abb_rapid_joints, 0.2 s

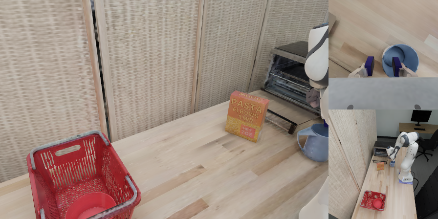R joints -31 -2 -21 -160 -39 150 -3, 198 -292 122, -27 -16 -95, -51 86 1, 36. Camera -77 519 560, 72 -47 -51, -55 -84 1
MoveAbsJ [-31.4,-2.2,-21.0,-160.4,-39.0,150.3,-2.9], vmax, fine, tool0;
g_MoveTo 35.5;

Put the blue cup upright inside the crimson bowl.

MoveAbsJ [-31.6,3.3,-21.1,-159.2,-41.0,154.4,0.5], vmax, fine, tool0;
g_MoveTo 36.5;
